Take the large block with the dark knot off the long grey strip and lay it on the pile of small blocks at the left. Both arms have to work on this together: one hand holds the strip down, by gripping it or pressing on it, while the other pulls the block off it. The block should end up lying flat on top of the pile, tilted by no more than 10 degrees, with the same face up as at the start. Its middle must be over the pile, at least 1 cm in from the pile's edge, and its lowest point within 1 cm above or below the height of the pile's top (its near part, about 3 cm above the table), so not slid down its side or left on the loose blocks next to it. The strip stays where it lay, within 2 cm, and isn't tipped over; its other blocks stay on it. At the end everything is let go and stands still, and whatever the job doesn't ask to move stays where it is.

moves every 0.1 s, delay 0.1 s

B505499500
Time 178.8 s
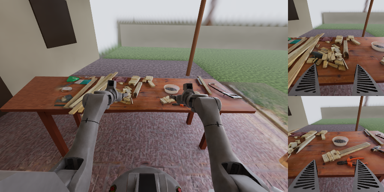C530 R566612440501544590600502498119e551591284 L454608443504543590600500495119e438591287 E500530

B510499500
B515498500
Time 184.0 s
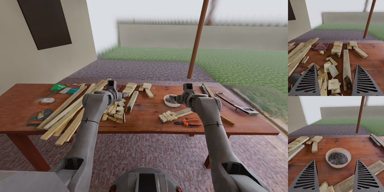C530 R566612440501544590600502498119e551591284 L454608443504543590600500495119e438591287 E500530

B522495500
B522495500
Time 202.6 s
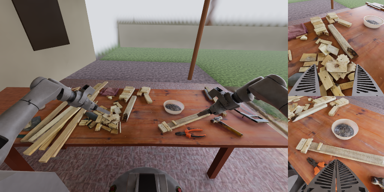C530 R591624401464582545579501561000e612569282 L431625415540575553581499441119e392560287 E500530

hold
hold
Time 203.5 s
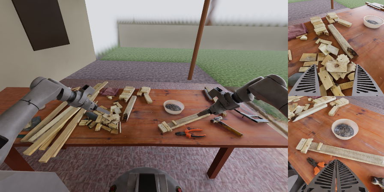C530 R591624401464582545579501561000e612569282 L431625415540575553581499441119e392560287 E500530

done
